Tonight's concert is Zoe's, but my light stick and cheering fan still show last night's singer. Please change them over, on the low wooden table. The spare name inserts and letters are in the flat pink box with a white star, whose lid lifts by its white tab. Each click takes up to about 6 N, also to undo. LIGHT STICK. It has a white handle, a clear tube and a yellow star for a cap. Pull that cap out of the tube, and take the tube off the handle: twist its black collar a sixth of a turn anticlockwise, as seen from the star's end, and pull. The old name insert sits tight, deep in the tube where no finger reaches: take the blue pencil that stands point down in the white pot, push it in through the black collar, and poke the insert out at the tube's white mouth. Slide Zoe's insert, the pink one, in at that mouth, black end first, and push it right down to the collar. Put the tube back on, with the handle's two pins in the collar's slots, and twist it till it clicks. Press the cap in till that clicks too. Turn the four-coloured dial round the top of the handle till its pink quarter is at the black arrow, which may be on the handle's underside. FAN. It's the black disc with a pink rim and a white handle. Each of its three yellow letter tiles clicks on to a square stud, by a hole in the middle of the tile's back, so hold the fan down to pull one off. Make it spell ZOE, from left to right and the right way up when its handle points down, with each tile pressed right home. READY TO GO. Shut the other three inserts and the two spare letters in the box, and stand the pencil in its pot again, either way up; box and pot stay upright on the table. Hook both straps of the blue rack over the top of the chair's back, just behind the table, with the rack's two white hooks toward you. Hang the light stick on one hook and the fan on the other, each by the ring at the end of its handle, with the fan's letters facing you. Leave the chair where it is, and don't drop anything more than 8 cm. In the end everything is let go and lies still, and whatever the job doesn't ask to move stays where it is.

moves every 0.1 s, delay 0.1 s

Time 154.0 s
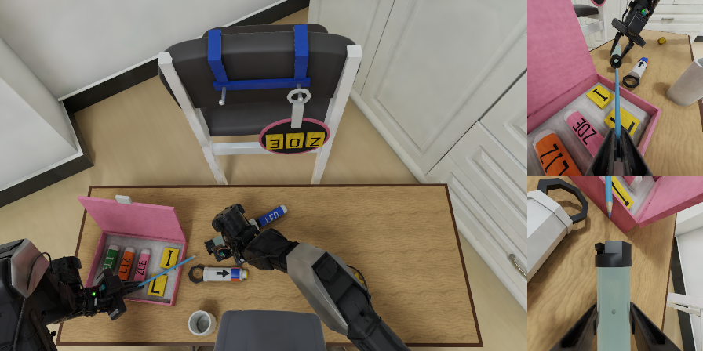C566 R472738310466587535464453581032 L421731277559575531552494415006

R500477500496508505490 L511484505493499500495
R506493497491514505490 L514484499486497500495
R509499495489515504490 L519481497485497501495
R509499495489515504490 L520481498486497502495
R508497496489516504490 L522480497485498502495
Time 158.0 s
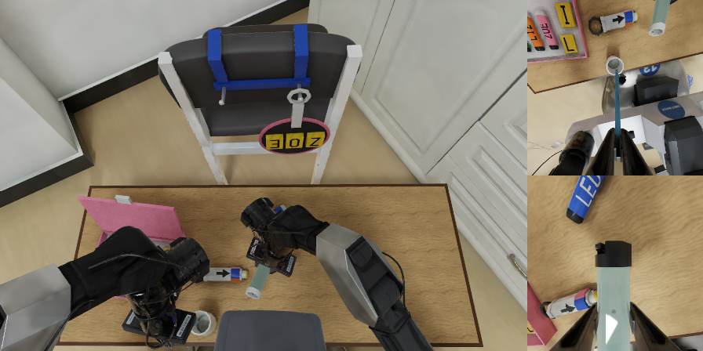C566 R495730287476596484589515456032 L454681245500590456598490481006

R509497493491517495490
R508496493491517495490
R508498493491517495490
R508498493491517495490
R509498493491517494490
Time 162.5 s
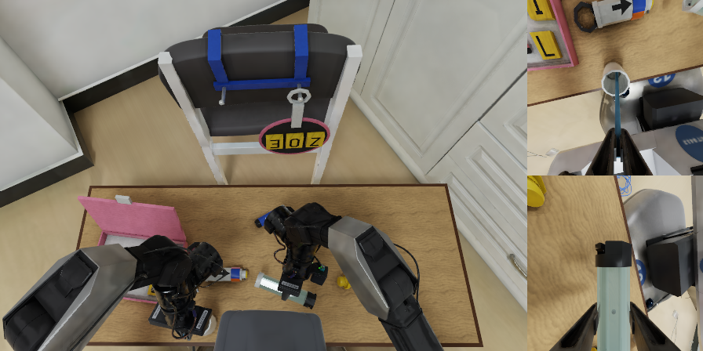C566 R508729272480587454473450418032 L456706248500589455598491481006

L496505497
L496502496
L497501496
L497501496
L497501496
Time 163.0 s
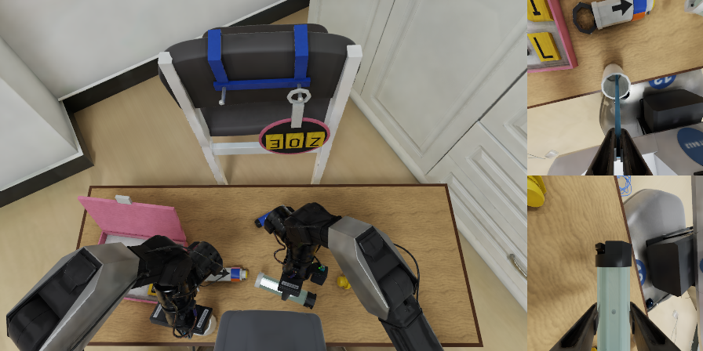C566 R508729272480587454473450418032 L456707248500589455598490481006

L498501498
hold
hold
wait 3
L500500500500500500531
L500500500500500500531
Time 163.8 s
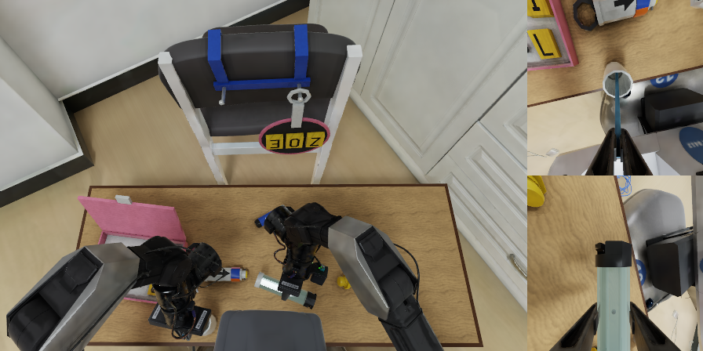C566 R508729272480587454473450418032 L456708248499589454598491481014

L500500500500500500522
L500500500500500500505
hold
hold
hold
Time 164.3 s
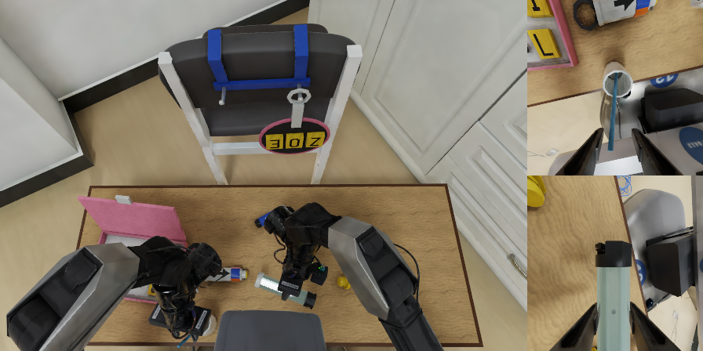C566 R508729272480587454473450418032 L456708248499589454598491481036

L498484510502499500500
L497468522503498499500
L492475533507498498500
L485491535510497499500
L478506528510497501500
L478513527510497501500
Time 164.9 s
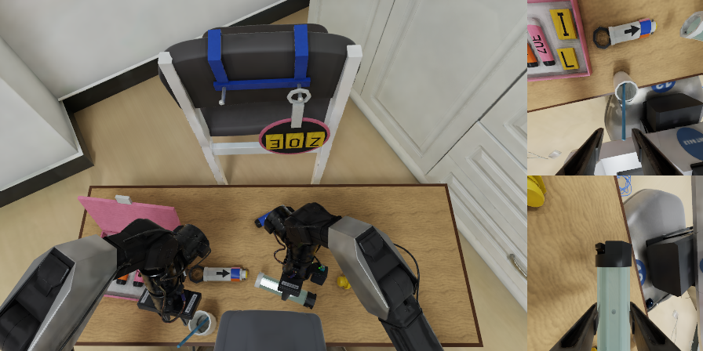C566 R508729272480587454473450418032 L451702257500592460598492482036

L477515525510497501500
L476516523509497501500
L476517523509497501500
L476517523509497501500
L476517522509497501500
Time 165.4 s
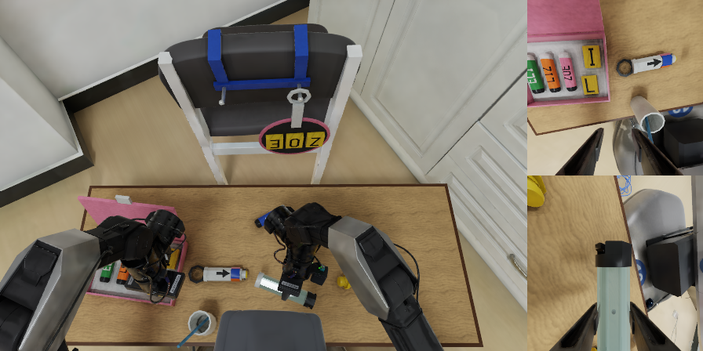C566 R508729272480587454473450418032 L441710270501597476598495483036

L475518522508498501500
L475518522508498501500
L476519522508497501500
L476519521508497501500
L476519521508498501500
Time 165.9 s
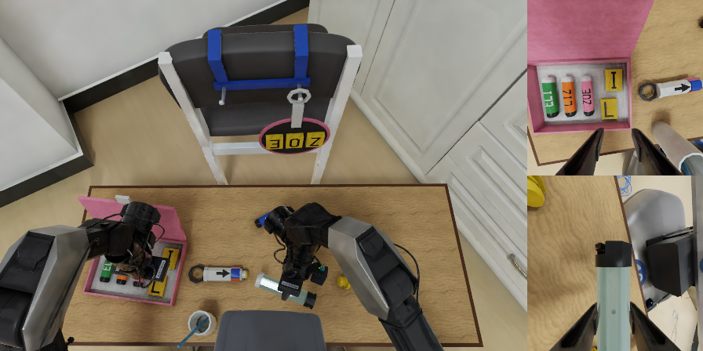C566 R508729272480587454473450418032 L429719283501600493599498485036

L476519521508498500500
L477518520508497500500
L485512511505497501500
L489511510504499500500
L489510512505500500500
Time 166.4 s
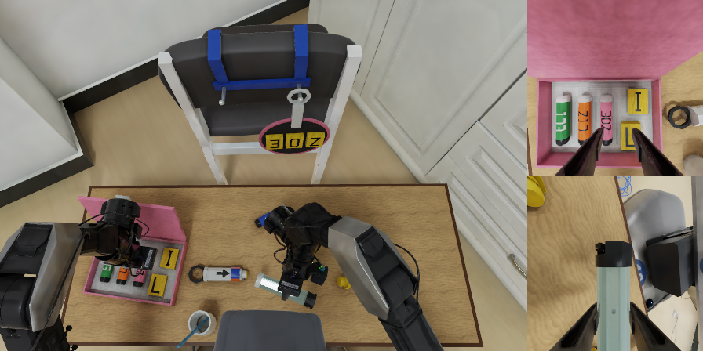C566 R508729272480587454473450418032 L421725292501600505599500487036

L488511512505499500500
L492508508
L495509505502499500500
L498509506
L499508504502500499500
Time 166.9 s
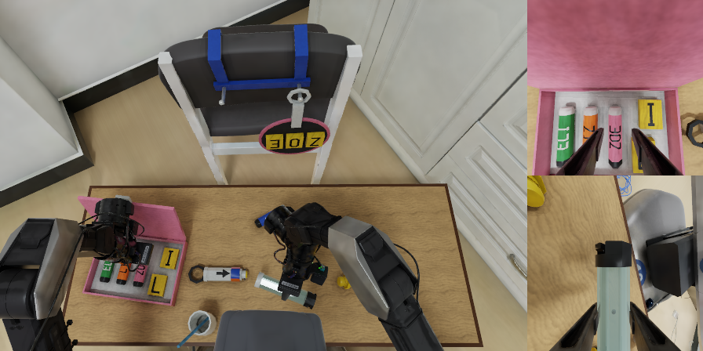C566 R508729272480587454473450418032 L417730296501599511599501488036

L499508502
L498507502
L499508503501500500500
L500507504
L500504502
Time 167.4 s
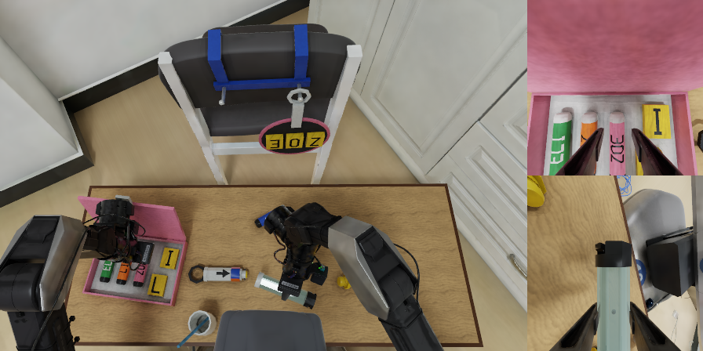C566 R508729272480587454473450418032 L416733298502599514599500488036

hold
hold
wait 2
L500507498
L500514495499500500500
L499517493
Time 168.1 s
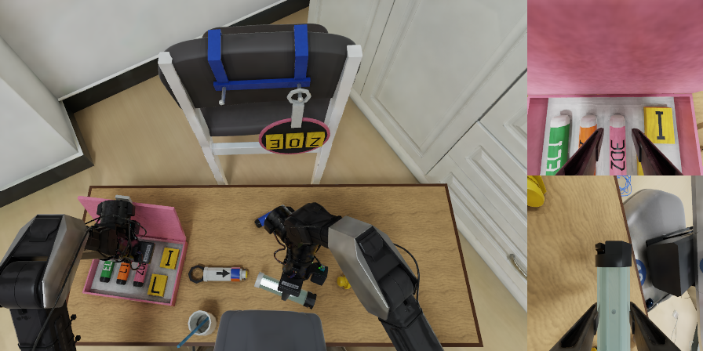C566 R508729272480587454473450418032 L416735298501599514599500488036

L499516495
L499512497
L500508497
L500509498500501500500
L500510500
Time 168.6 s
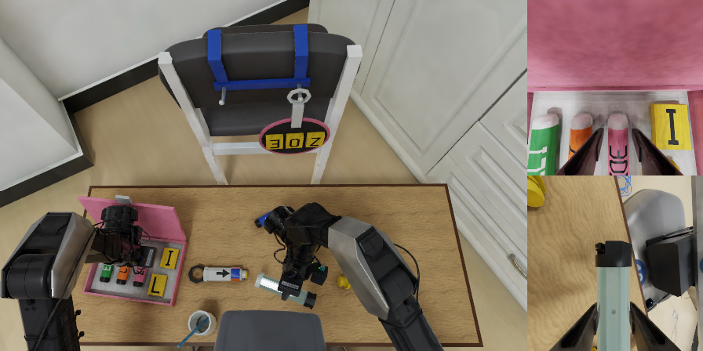C566 R508729272480587454473450418032 L416741297501599513599500487036

L501507499
L501502500500500500500
L501499501501500500473
L501499501501500500473
L501499500500500500485
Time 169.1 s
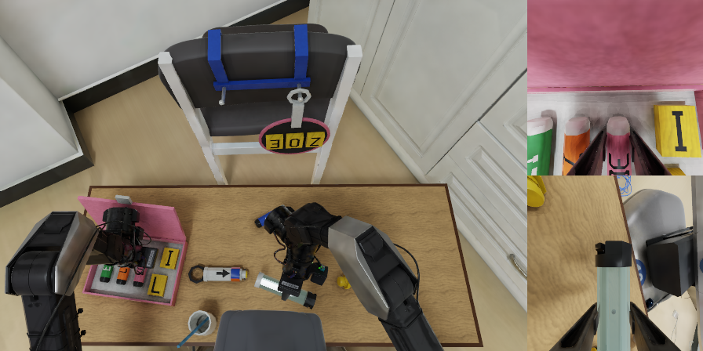C566 R508729272480587454473450418032 L416743297501599514599501487024

L501499500500499500487
L500499500500499500487
L500499500500500500487
L500486503502500500490
L500472507503500500490
L500469505502500500490
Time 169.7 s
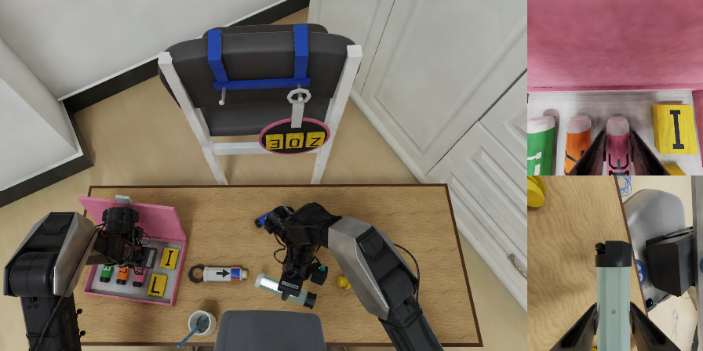C566 R508729272480587454473450418032 L416741297501599514599501487023

L500474503501500500490
L500485502
L500492505
L500496506
L500497505
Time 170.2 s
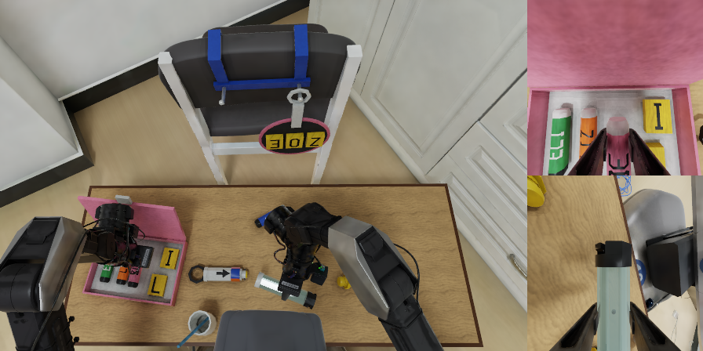C566 R508729272480587454473450418032 L416734296501599513599500487023

L500497505
L500497505
L500498505
L500499503
hold
hold
